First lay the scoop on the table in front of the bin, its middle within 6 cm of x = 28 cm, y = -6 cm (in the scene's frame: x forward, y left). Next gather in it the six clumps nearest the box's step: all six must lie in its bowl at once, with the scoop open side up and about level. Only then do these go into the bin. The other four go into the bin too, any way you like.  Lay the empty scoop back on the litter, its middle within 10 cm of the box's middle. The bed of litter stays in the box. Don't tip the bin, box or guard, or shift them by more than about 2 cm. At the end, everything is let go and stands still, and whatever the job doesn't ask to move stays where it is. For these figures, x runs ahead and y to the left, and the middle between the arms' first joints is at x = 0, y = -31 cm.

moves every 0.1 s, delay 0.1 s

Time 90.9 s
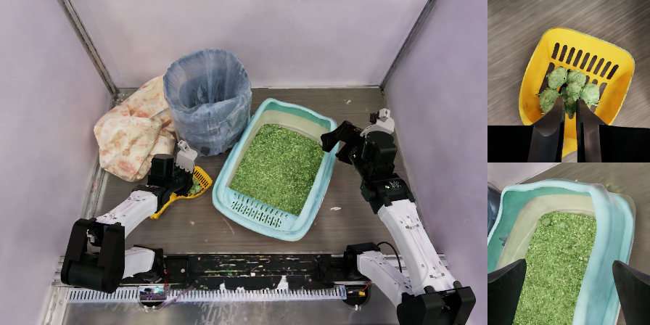C561 R568683372491537592589544491087 L452735363535571561587500450011

L500501497
hold
L502498500
L502498500
L501498500
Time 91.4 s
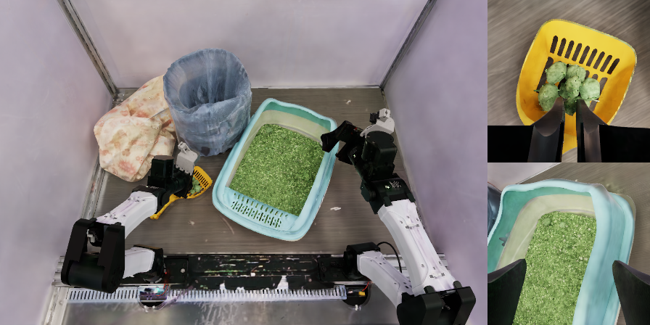C561 R568683372491537592589544491087 L452736362535572560586500449011

L501498500
hold
hold
hold
hold
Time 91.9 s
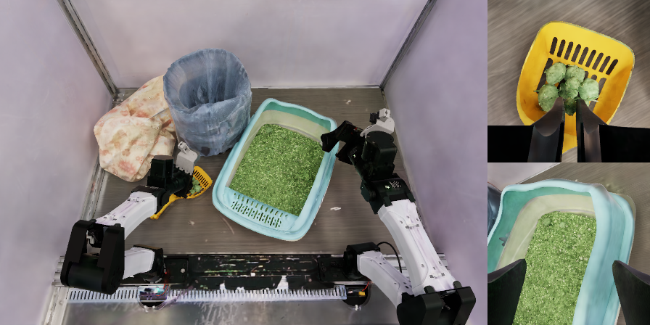C561 R568683372491537592589544491087 L452735362536571561586500449011

L500500500500500500529
L500499500500500500529
L503479505509499499523
L505459510517498498500
L523424520527500495500
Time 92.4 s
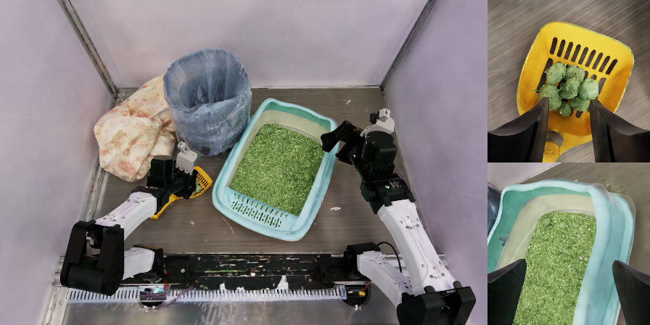C561 R568683372491537592589544491087 L452732362536568564586502449039

L539399529532502493500
L557400534528505491500
L565404539524505490500
L571421537517504492500
L575436535512503493500
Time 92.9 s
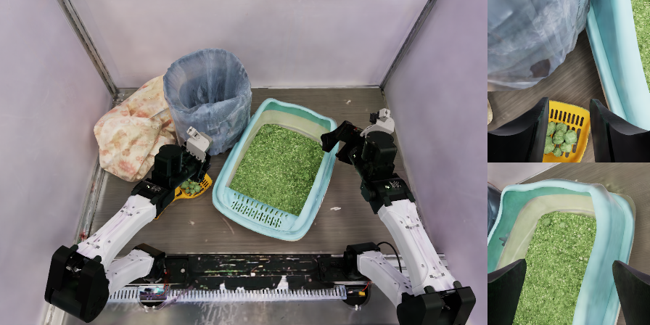C561 R568683372491537592589544491087 L474700371551541576579513440039

L581450536509501495500
L584458538507499494500
L586475543505496495500
L586488545503493495500
L581506551501490494500
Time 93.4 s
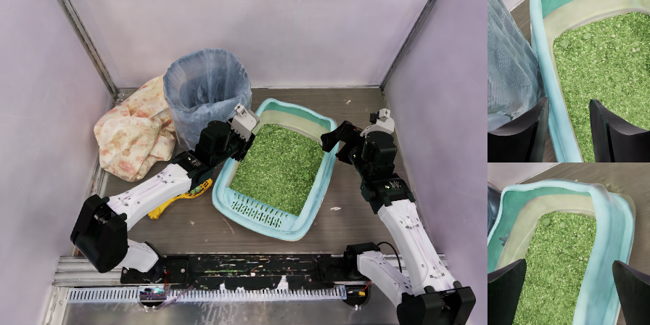C561 R568683372491537592589544491087 L508691382558538573573516434039

L577518554499487493500
L563530562498484491500
L552537569498482489500
L537546572497482488500
L528551573497483487500
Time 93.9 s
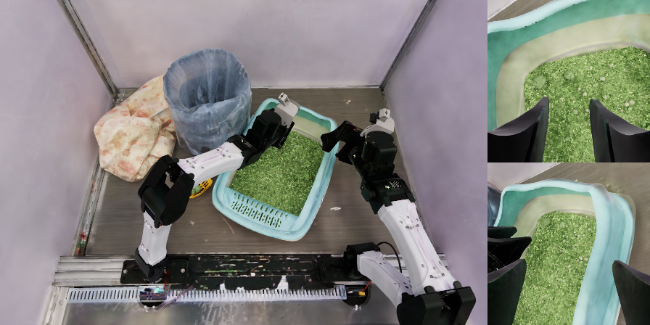C561 R568683372491537592589544491087 L534709402550542576580510441039

L519555557495487489500
L512557542494491492500
L505547520494494496500
L505535506495496498500
L504517502497497498500
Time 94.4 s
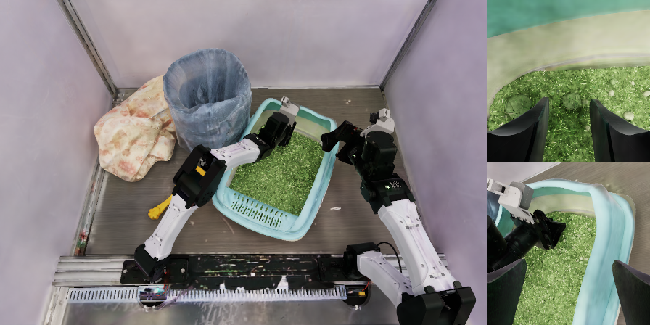C561 R568683372491537592589544491087 L537735415543550575585504448039

L503507504499497498500
L503504504500497498500
L503503505500497498500
L503503505500497497500
L503503504500497498500
L503503505500497498500
L503503505500497498500
L502502504500497498500
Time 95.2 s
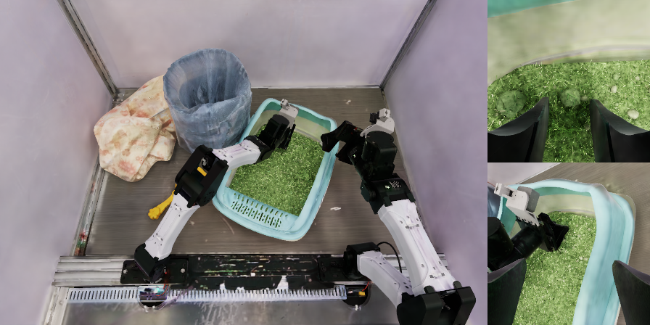C561 R568683372491537592589544491087 L538736415543550575586502449039

L501500503
hold
hold
hold
hold
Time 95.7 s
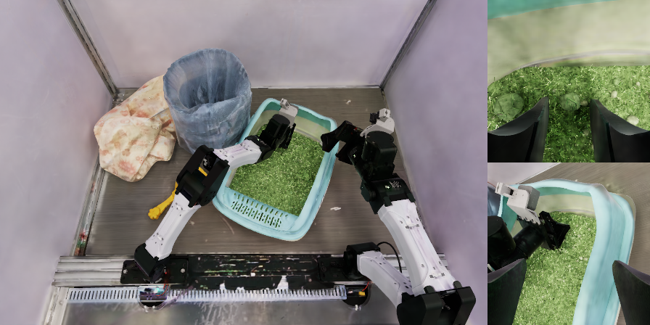C561 R568683372491537592589544491087 L538736415543550575587501451039

hold
hold
L500509499500501501494
L499518498498501502494
L500516498499501502489
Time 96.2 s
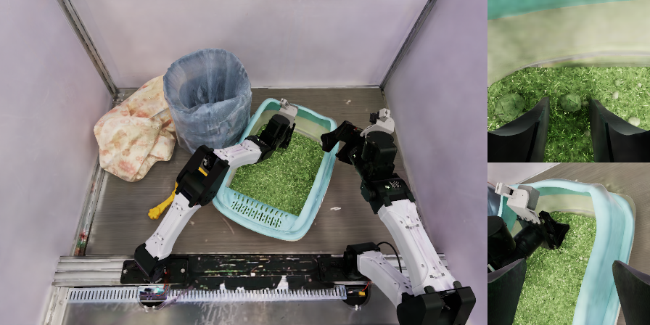C561 R568683372491537592589544491087 L538736416542549576587501451034

L499513497498501503489
L498512496498501503489
L496511496497501503489
L496510495497501503489
L496510495497501503489
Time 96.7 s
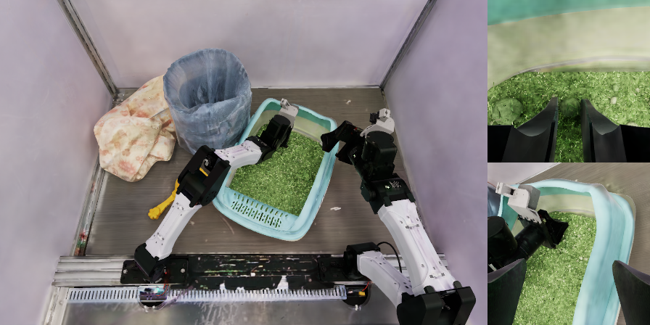C561 R568683372491537592589544491087 L539736416543548577587500451018

L496510496497501503491
L496510496497501503494
L496506496498501503494
L497502496498501502504
L494479494505500506500
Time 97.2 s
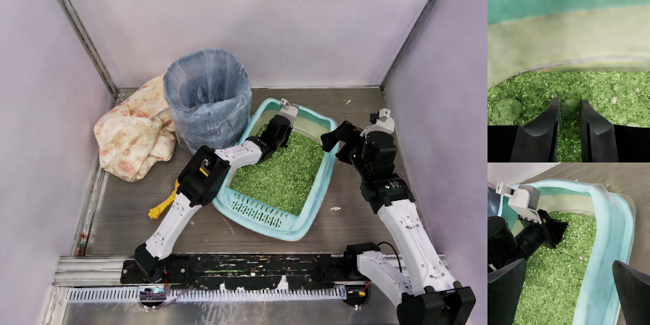C561 R568683372491537592589544491087 L539736416543548577587501451017

L491455492512500509500
L488434471514504510500
L486414453515509508500
L485400437513516502500
L485392432511521497500
L469396440512520493500
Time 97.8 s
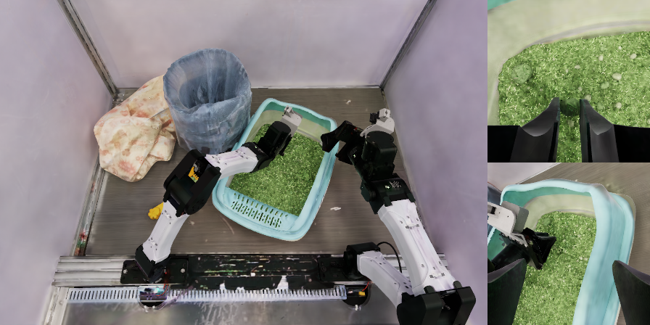C561 R568683372491537592589544491087 L533719398545547576581515443017

L454408449513518491500
L438431453512515492500
L430444457512513492500
L423459465512509492500
L421468468512507493500
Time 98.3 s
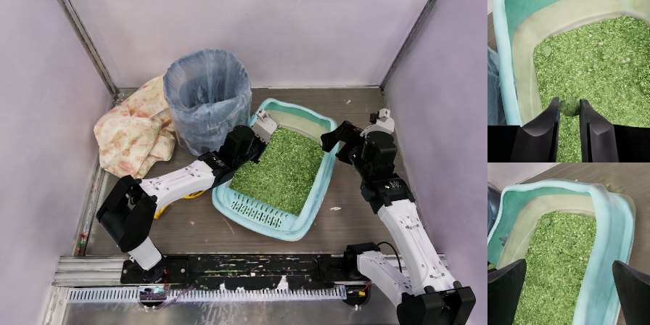C561 R568683372491537592589544491087 L508697380558537572573515434017

L421486474510504494500
L422500478508502496500
L428522483504500498500
L435538485500500499500
L450558487492500501500
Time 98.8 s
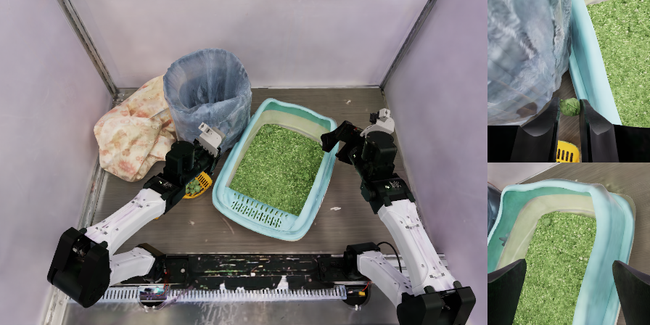C561 R568683372491537592589544491087 L474702373554534577579513440017

L460572489485499501500
L477568490483496501500
L487564491483492501500
L496544491488492501500
L499527494492493500500
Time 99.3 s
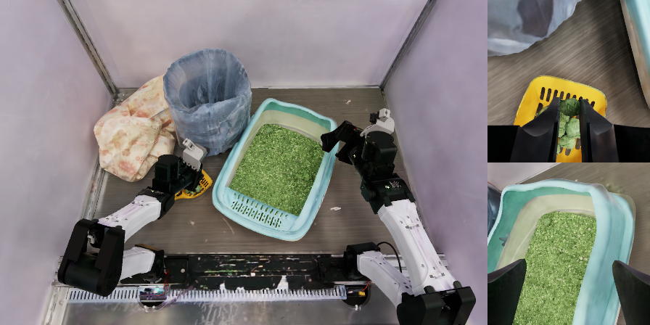C561 R568683372491537592589544491087 L461731368543557570584502446017

L501512496497495499500
L502506497499497499500
L503502498
L503500498
L502499498
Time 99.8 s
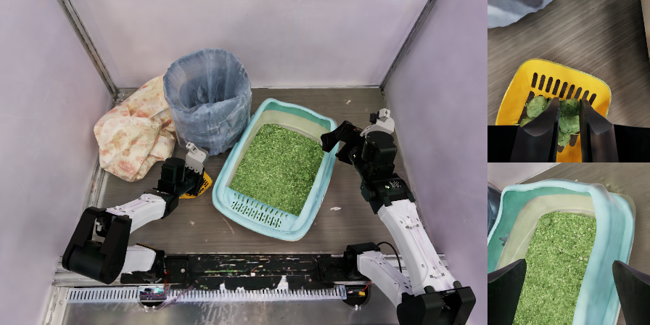C561 R568683372491537592589544491087 L461735367539561569586501449017

L502498498502501497500
L503498498502501497500
L503498498502501497500
L502498499
L502496500
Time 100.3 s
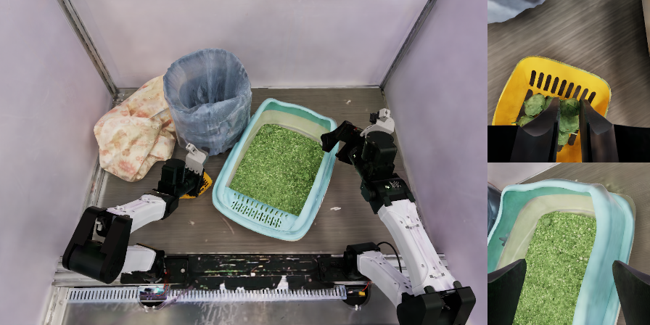C561 R568683372491537592589544491087 L461736366539561569587501450017

L502495501
L502496501
L502496500
L501497500
hold
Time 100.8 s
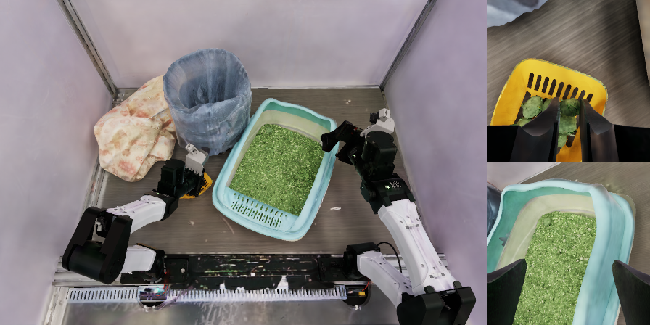C561 R568683372491537592589544491087 L462735366541559570586500449017

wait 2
L499502499
L499502499
L499502499
hold
L499502499
hold
L500500500499500501531
L500499500499500501531
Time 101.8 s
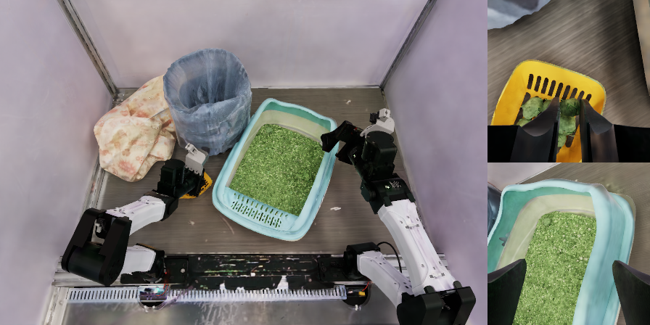C561 R568683372491537592589544491087 L462734366542558570586500449022

L500473507507504499525
L500447515514507497500
L501417523523500498500
L502397529529492500500
L523403525526489502500
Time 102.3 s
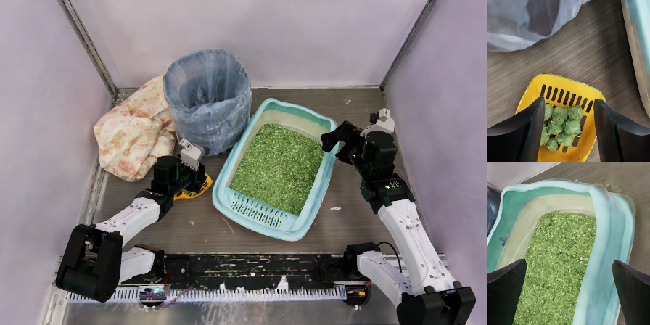C561 R568683372491537592589544491087 L462717371544544578586505449047

L539418520519487503500
L559442517510488502500
L568459516505488502500
L574477518502485502500
L578487520501483502500
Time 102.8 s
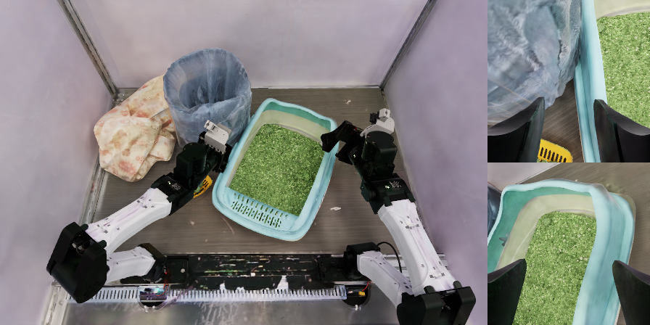C561 R568683372491537592589544491087 L490693375542530586586516452047

L577501528500478500500
L574511534500474498500
L562525546501468495500
L551536552502465493500
L525543566505459492500
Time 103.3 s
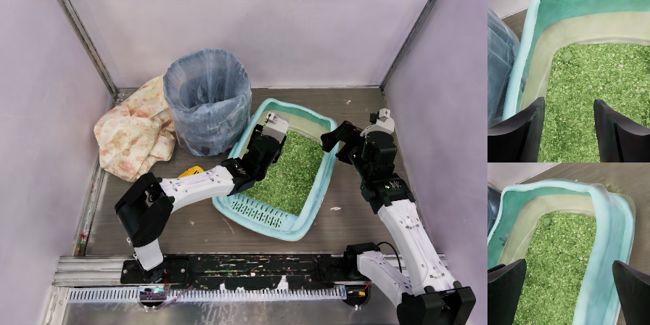C561 R568683372491537592589544491087 L523700388523531592595515471047

L505546576508456493500
L487546579510455493500
L475546581512455493500
L471548564509463494500
L476549544506471494500
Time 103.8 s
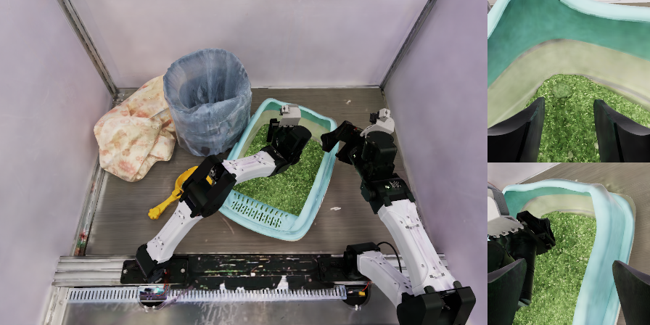C561 R568683372491537592589544491087 L527722417482522596598506517047

L484543517502483497500
L493533502500490498500
L497521494499494500500
L498512494500496501500
L498508495500496502500
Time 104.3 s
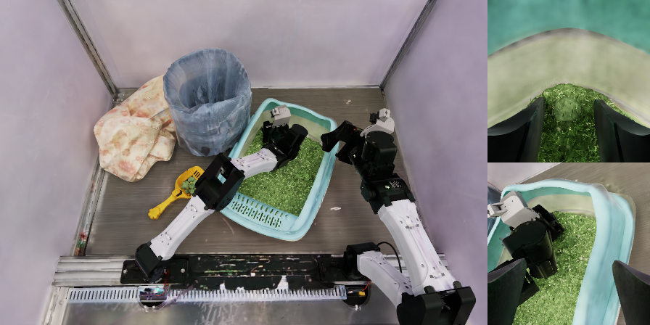C561 R568683372491537592589544491087 L523734423472523593596502529047

L498507495500496502500
L498507495500496502500
L498507495500497503500
L498506495500497503500
L498506495500497504500
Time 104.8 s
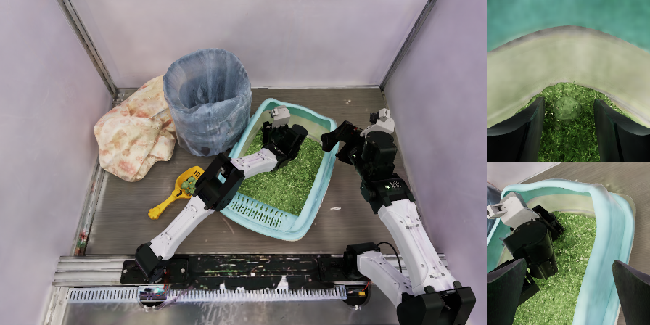C561 R568683372491537592589544491087 L523734422471523593596501529047

L499506495500497503500
L499504497500498503500
hold
hold
hold
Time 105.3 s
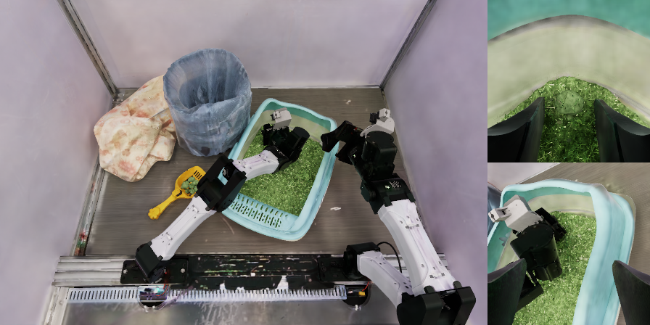C561 R568683372491537592589544491087 L523736421469522592595503532047

hold
L499509500499500502494
L498517499498500503494
L498515499498500502489
L497512498498500502489
L497510499497501502489
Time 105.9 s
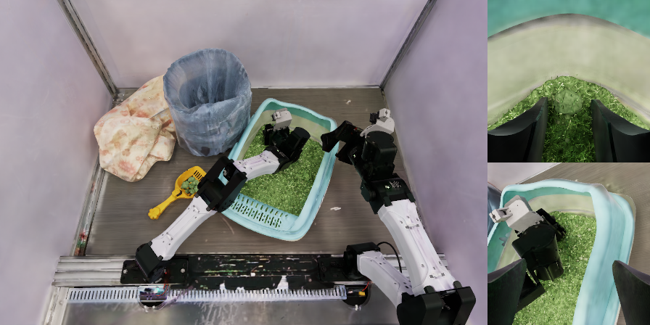C561 R568683372491537592589544491087 L524736421468521592595502532036

L497509499497501502489
L496509499497501502489
L496509499497501502489
L496509499497501502489
L496509499497501502489
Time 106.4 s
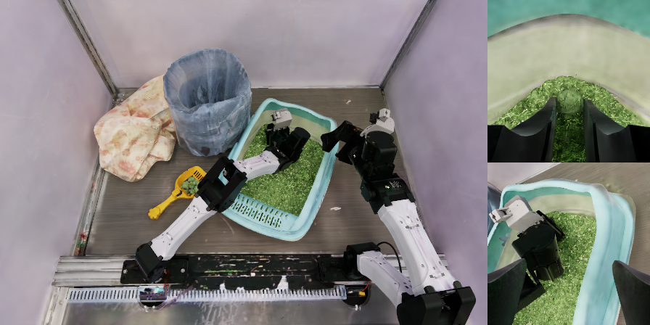C561 R568683372491537592589544491087 L524736421468521592595502532024

L497505499498501502494
L497501500499501501494
L506479496499509504494
L515457492500517507504
L519443467496529507500
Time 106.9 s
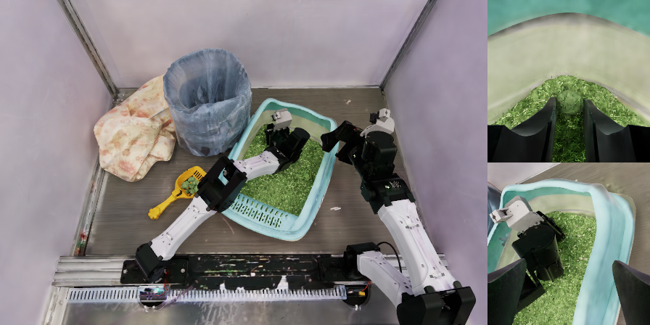C561 R568683372491537592589544491087 L523736421471521593596505529024

L525430443493538505500
L523415425494542498500
L524401422496542491500
L508399427500539489500
L490407434501535490500
